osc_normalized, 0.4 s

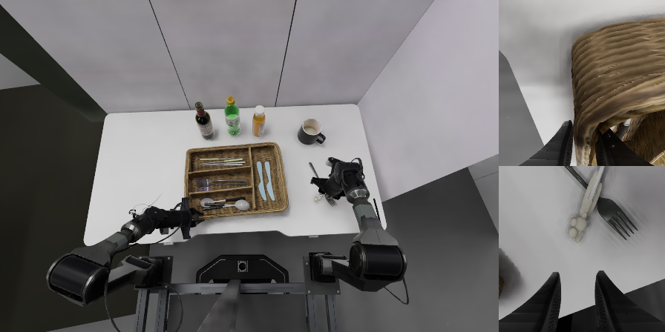R 244 -330 129, -3 1 -100, -41 -91 1, 25. L 175 140 68, 15 -52 -84, 99 7 13, 17. Camera 29 -39 1012, 35 -1 -94, -2 -100 1

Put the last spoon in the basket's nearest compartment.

[0.182, -0.180, -0.144, -0.007, 0.004, -0.234, 0.48, 0.000, 0.000, 0.000, 0.000, 0.000, 0.000, 0.85]
